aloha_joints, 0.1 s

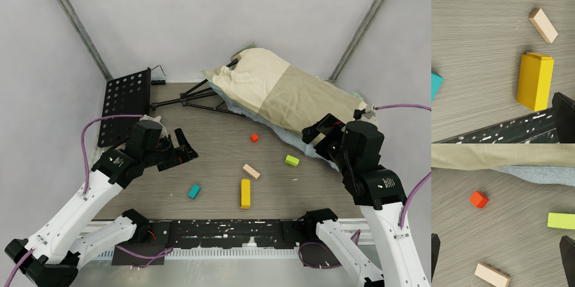R joints 8 39 56 -45 11 37, 234 -282 272, 88 -7 -47, -31 -83 -46, 87. L joints -32 54 54 -44 5 -46, 205 130 207, 56 -45 -70, 3 -83 55, 87. Camera -111 12 854, 49 2 -87, -1 -100 -3
[-0.558, 0.942, 0.945, -0.775, 0.085, -0.800, 1.00, 0.147, 0.676, 0.977, -0.793, 0.197, 0.654, 1.00]

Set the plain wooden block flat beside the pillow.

[-0.697, 1.085, 1.028, -0.782, -0.085, -1.008, 0.90, 0.147, 0.676, 0.977, -0.793, 0.197, 0.654, 1.00]
